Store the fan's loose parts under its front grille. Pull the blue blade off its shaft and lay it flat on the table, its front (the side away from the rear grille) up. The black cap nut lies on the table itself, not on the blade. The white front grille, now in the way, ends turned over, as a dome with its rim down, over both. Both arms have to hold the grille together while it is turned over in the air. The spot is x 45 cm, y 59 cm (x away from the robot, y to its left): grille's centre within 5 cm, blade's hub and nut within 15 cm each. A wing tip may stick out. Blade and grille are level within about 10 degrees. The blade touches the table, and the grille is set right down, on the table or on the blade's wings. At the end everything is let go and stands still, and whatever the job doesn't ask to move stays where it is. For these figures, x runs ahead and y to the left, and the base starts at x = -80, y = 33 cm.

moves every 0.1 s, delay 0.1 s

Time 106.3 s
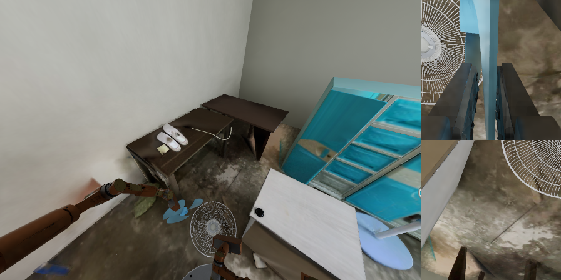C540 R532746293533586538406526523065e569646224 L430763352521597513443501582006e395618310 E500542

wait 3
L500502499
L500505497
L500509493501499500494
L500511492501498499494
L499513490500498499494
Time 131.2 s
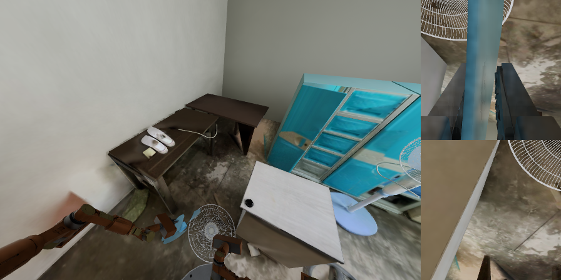C539 R535744296533586538406526523065e573644227 L437764326548577542427509568007e372630292 E500542

L500503498
L500503499
L500503500
L500501499
hold
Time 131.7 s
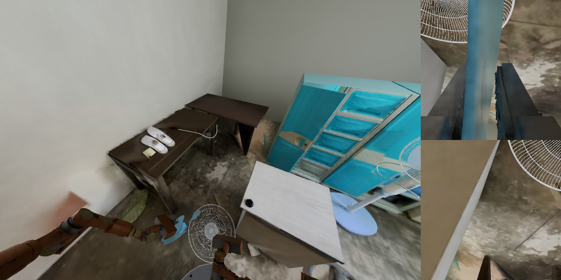C539 R535744296533586538406526523065e573644227 L437766325547578541427509568007e370632287 E500542

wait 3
Le494504488
Le487509476
Le488511470
L499502497e490511468
L500501498e494512467
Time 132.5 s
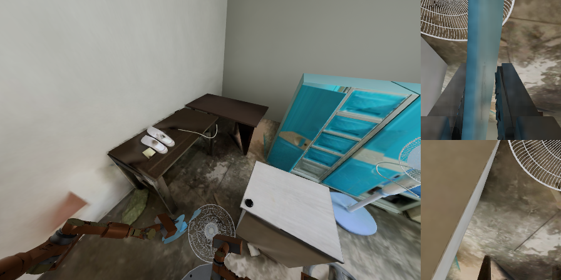C539 R535744296533586538406526523065e573644227 L437765326548577542427508568007e367635278 E500542

L500501497e497511467
L500501498e501512467
L500502497e505511468
L500501497e505508478
L500501497e503504490
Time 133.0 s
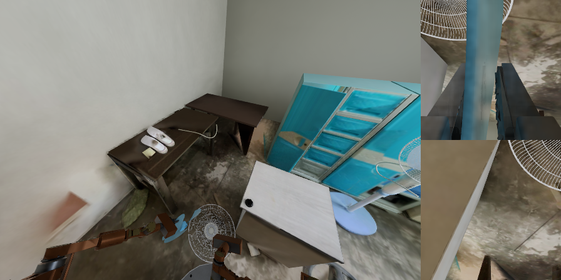C539 R535744296533586538406526523065e573644227 L437765326547577542427507568007e366640263 E500542

hold
hold
hold
hold
hold
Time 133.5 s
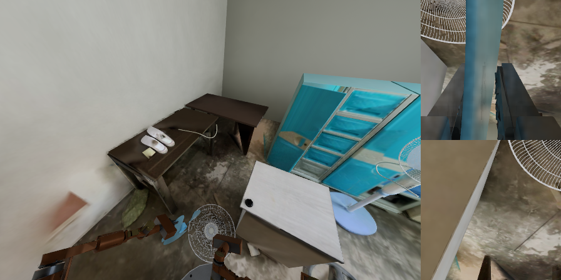C539 R535744296533586538406526523065e573644227 L436766325547578542427508568007e368641260 E500542

L501502500e502500504
L502504499500499501494e505502500
L504507498
L505510499
L507511497
L509511495
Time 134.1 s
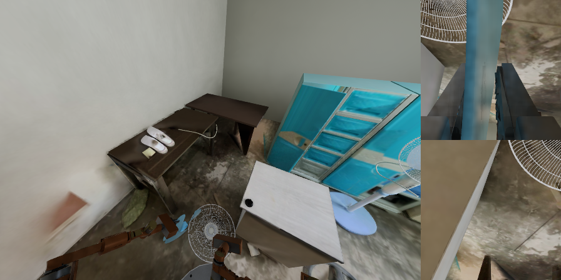C539 R535744296533586538406526523065e573644227 L439769326546578543426507567007e375644257 E500542

L510507497
L513503499
L512501501
L514500501
L513500501
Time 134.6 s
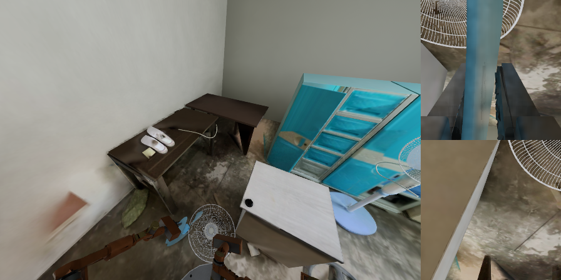C539 R535744296533586538406526523065e573644227 L444772324546578542426508567007e383646253 E500542

L513500501
L509500500
L506500500
L503500500
hold
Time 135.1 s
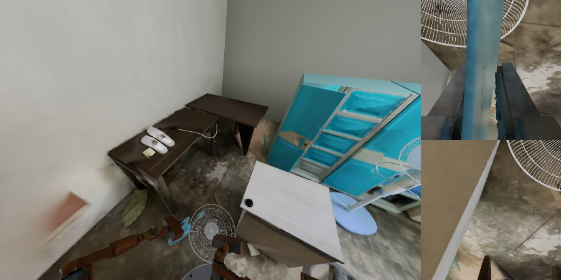C539 R535744296533586538406526523065e573644227 L448772324546578542426507567007e385646255 E500542

hold
hold
L502497499
L503494498500501498494
L500490496502503496494e494502483
L499486495502502495494e490502479
